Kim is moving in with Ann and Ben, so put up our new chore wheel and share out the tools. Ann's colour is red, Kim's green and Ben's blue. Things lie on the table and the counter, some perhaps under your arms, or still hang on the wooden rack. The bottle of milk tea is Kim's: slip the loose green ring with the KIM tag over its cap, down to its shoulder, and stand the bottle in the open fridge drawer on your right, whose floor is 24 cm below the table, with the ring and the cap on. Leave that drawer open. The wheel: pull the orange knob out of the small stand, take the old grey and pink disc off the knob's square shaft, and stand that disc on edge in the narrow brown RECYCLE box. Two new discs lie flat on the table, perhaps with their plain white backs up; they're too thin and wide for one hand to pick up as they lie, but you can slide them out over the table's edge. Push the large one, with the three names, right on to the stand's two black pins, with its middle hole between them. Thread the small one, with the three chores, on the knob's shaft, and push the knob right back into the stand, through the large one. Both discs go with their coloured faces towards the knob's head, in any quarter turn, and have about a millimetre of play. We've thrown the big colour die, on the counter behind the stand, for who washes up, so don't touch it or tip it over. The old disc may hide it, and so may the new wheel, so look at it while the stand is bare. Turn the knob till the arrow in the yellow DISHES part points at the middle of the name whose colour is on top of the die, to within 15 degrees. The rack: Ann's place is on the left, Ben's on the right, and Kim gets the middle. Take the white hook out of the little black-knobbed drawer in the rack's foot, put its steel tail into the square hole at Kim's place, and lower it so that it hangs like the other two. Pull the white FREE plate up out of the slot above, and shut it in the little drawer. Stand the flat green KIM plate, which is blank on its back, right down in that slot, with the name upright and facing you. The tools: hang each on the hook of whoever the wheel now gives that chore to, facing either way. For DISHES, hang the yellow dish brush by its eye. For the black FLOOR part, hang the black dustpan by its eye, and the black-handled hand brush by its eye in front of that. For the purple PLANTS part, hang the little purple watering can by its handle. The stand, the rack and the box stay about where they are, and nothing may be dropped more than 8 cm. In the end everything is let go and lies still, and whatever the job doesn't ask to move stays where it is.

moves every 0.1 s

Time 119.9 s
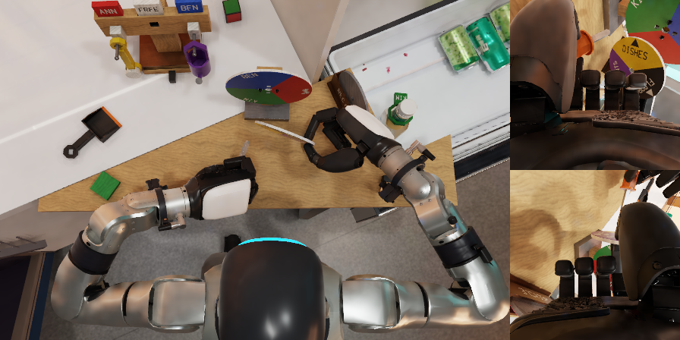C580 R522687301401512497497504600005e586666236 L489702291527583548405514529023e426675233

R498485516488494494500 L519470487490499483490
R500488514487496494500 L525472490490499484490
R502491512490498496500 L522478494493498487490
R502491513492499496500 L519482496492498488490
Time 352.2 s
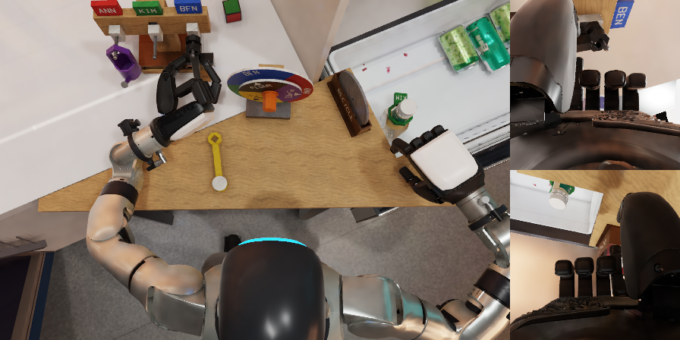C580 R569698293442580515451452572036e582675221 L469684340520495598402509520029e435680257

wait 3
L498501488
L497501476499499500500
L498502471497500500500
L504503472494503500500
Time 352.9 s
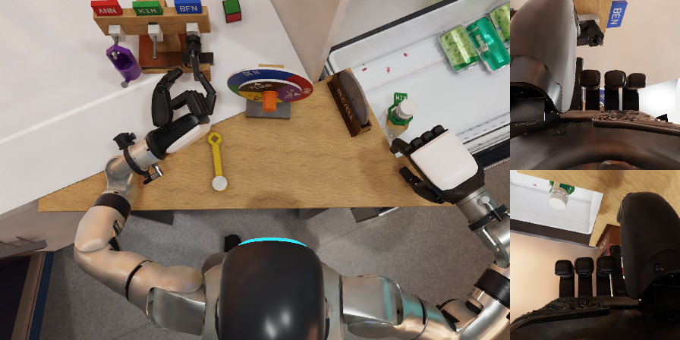C580 R569698293442580515451452572036e582675221 L466685333518498598402510518029e431678252

L505508483488504498500
L504511492483503498500
L503516499479503497500
L501517501478502498500
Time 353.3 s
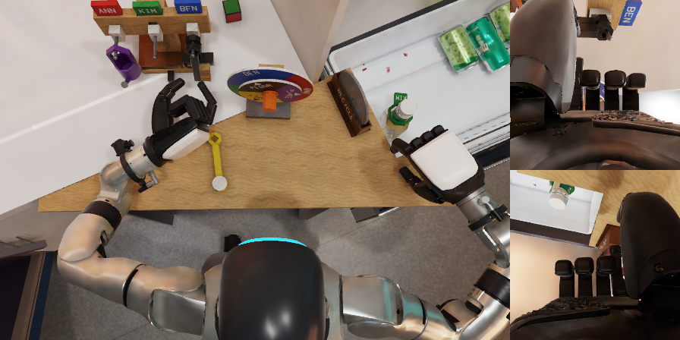C580 R569698293442580515451452572036e582675221 L467689331521515597403516518029e428671249

L501516501478502497500
L501515500478503498500
L500515500477502498500
L500514500478502498500
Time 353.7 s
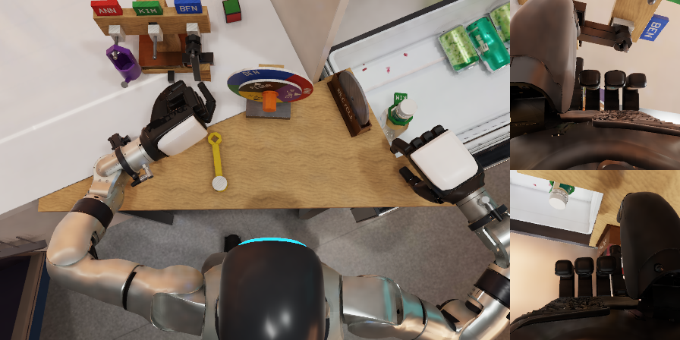C580 R569698293442580515451452572036e582675221 L466693332523538590404523515030e427666248

L500511499485501499500
L500510499485501499505
L499509499484501499505
L498507499486501500505
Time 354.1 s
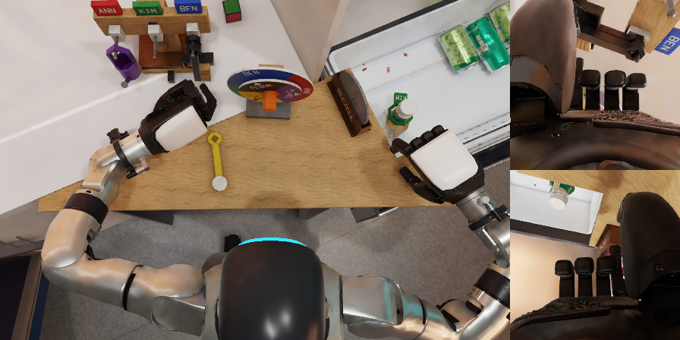C580 R569698293442580515451452572036e582675221 L467696332525553581405527512031e426662249

L497508499484501500500
L495508500482500500500
L495506499479499500500
L493506498478498501500
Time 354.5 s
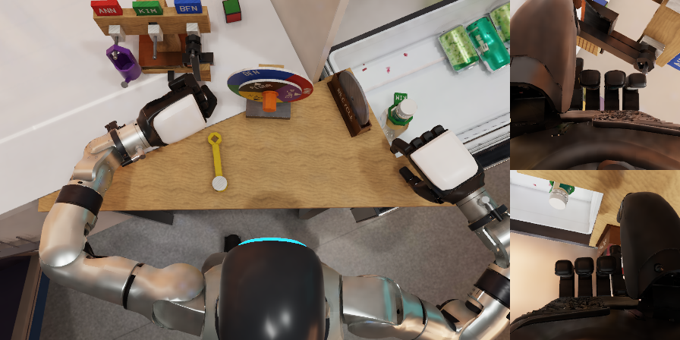C580 R569698293442580515451452572036e582675221 L467698332526568569405530507031e427660251

L494504498485498501500
L495504498492498501500
L497501499
L498498501
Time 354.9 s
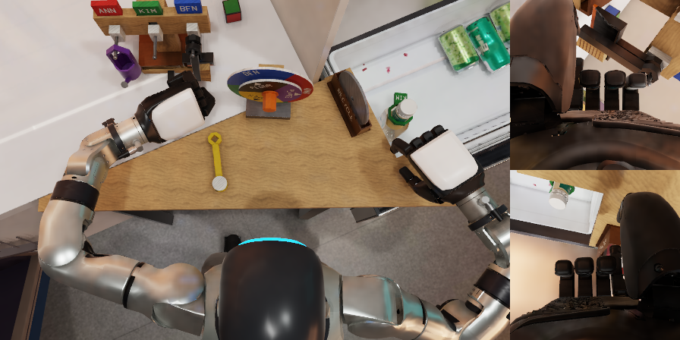C580 R569698293442580515451452572036e582675221 L466700331525575562404529503031e427658251

L497498501
L497497502
L498497502
L499497501
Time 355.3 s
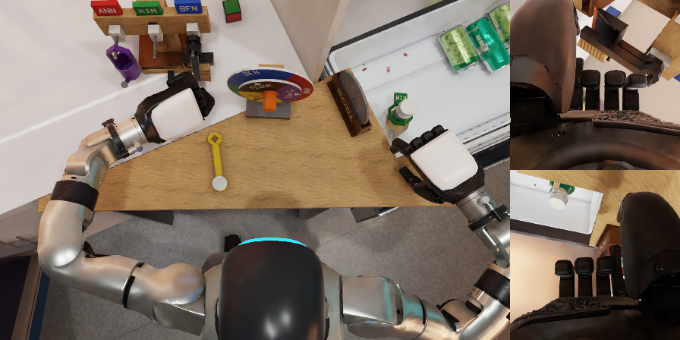C580 R569698293442580515451452572036e582675221 L465700331524575561404529503031e427658251

L499497502
L500498501
hold
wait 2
Le499514497
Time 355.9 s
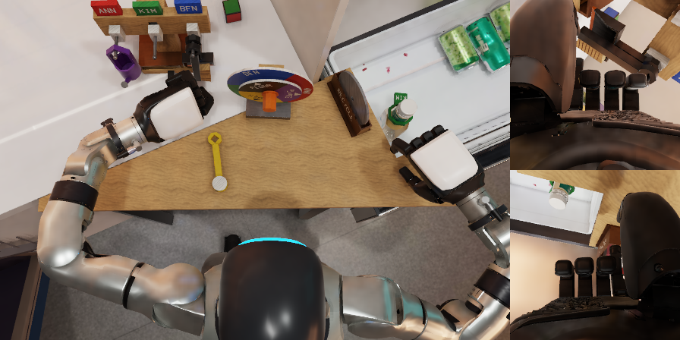C580 R569698293442580515451452572036e582675221 L465700331524575562404529502031e427659251

Le499529495
L500494503e502539496
L496488506504500502500e506539499
L494493503e508532501
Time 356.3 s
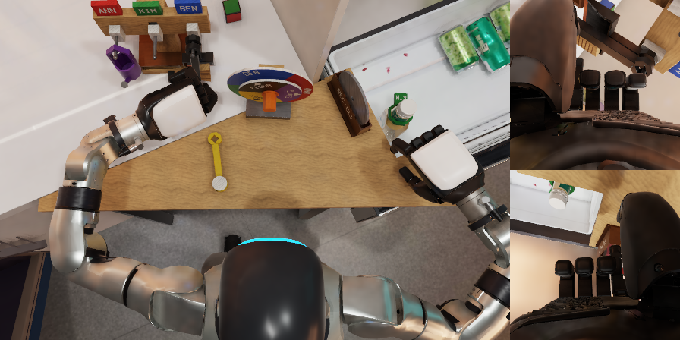C580 R569698293442580515451452572036e582675221 L467696333527572564405530505031e428669250

L491507498498498502500
L491518494494498501500
L494518494494498500500
L497513495496499499500
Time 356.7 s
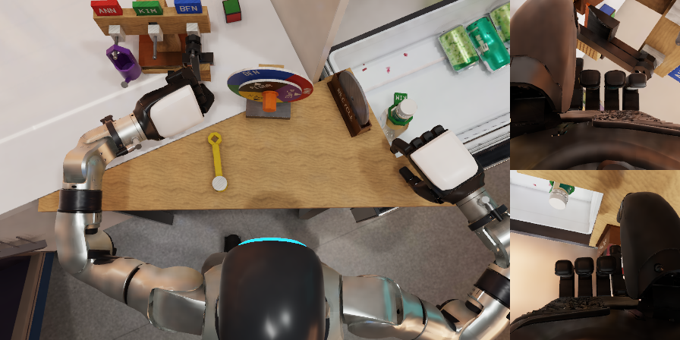C580 R569698293442580515451452572036e582675221 L465699332525574562404529503031e429673251

L499507497
hold
hold
hold
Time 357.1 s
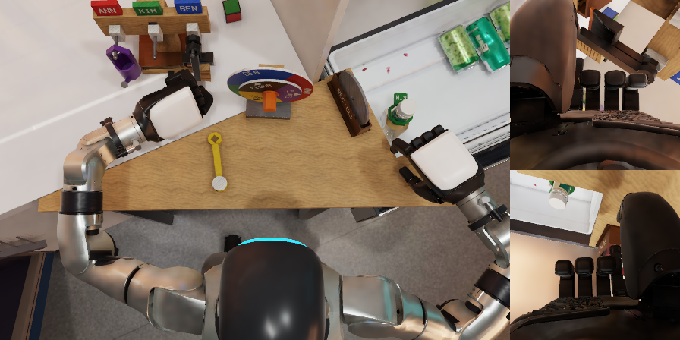C580 R569698293442580515451452572036e582675221 L465699332524575562404529502031e429674250

hold
hold
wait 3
L504503486493496502500
L508506472487492504500
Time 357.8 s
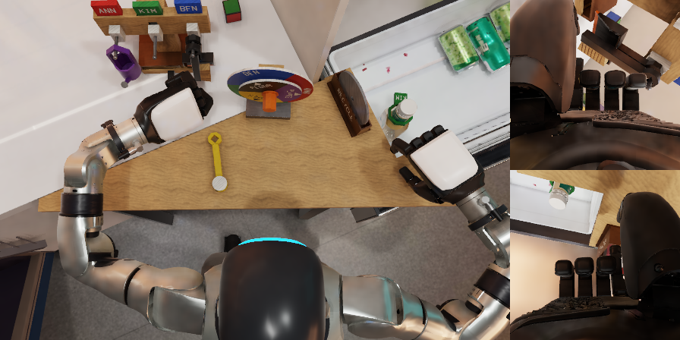C580 R569698293442580515451452572036e582675221 L464702329520578559404527497031e428674249

L510500475489495502500
L514496475490495501500
L513501471486492503500
L512499475489494501500
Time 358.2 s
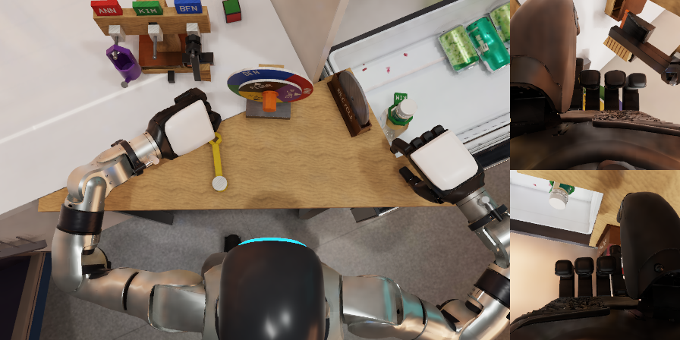C580 R569698293442580515451452572036e582675221 L468704319513587548403522486032e427673243

L512498476489495501500
L508502477489494502500
L510503475488494502500
L508501485493496500500
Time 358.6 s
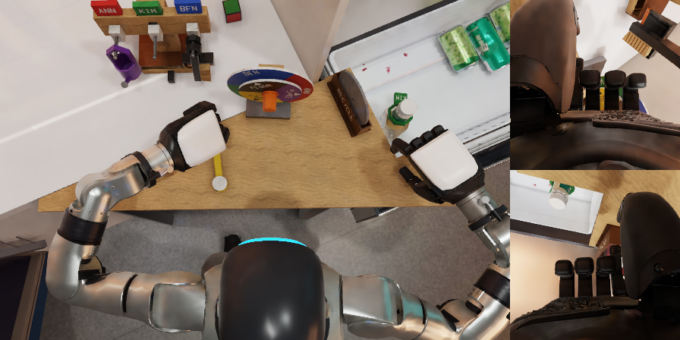C580 R569698293442580515451452572036e582675221 L471704311508592538404517478032e426671241

L505501488493496500500
L503503488493495501500
L504503487493495501500
L504505488493496501500
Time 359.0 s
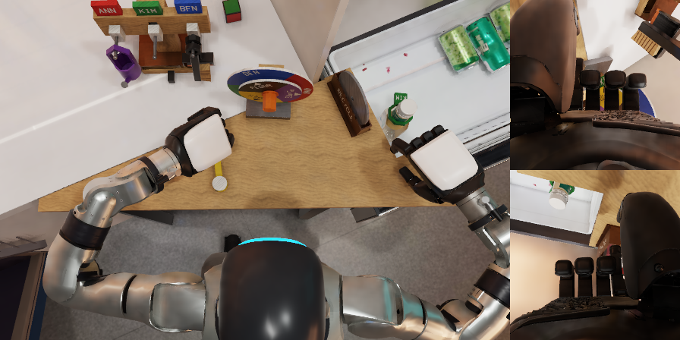C580 R569698293442580515451452572036e582675221 L473704307505594533405514473032e425669240

L502504490494497501500
L501505491494497501500
L501504491495497500500
L501505491494497501500
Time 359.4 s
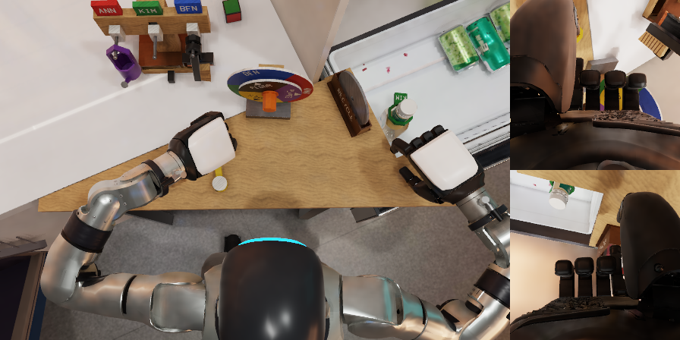C580 R569698293442580515451452572036e582675221 L474705304503596528405512470032e425668240

L500504493496497501500
L499503497497498500500
L499504498
L498502500
